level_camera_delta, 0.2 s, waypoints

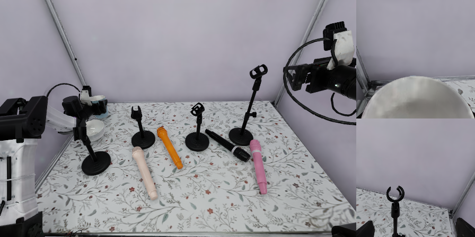R 352 184 443, -17 11 98, 97 -15 18, 92. L -441 483 729, 11 13 99, 99 -4 -10, 81. Camera 579, -1 64 77, 100 1 0

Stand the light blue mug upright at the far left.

R500500500 L498502499506501501493
